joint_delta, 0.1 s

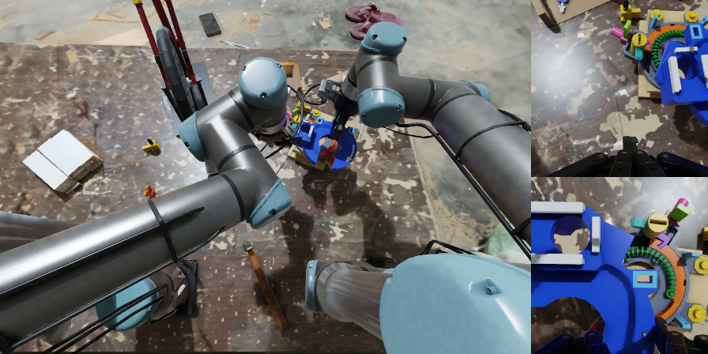R joints 83 -89 113 -113 -90 102, 474 -227 179, -1 0 -100, 94 -33 -1, 51. L joints 32 -93 114 -122 -83 -213, 402 -23 219, 20 -10 -97, -40 -91 1, 0. Camera 82 12 780, 36 -3 -93, -1 -100 2

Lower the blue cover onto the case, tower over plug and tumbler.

R511600396499501566460 L500500500500500500501
